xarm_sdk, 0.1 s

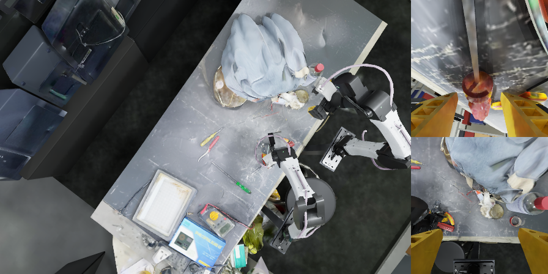R 278 -278 298, 44 1 -90, -2 -100 -2, 94. L 221 -85 17, -25 -30 -92, 92 -37 -13, 54. Camera 528 134 1356, 3 -5 -100, -85 -53 0
right.set_servo_cartesian([278.1, -277.8, 297.9, -178.7, -26.3, -1.9])
right.set_gripper_position(850)
left.set_servo_cartesian([220.9, -84.6, 16.8, -172.0, 21.8, 71.3])
left.set_gripper_position(486)

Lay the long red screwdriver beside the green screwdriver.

right.set_servo_cartesian([278.2, -277.8, 298.1, -178.7, -26.4, -1.9])
left.set_servo_cartesian([220.9, -82.4, 14.6, -171.3, 21.7, 72.1])
left.set_gripper_position(495)
